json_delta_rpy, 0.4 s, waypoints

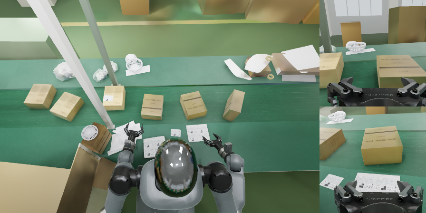R 322 -320 144, 79 27 -55, 25 -96 -12, 87. L 427 223 161, 96 -14 -26, -15 -99 -3, 102. Camera -96 50 1336, 49 -1 -87, -3 -100 0

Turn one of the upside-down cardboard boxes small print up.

{"right": {"position": {"x": 36.9, "y": 48.4, "z": -14.6}, "rotation": {"roll": 11.2, "pitch": -0.6, "yaw": -0.6}, "grip": 0.52}}
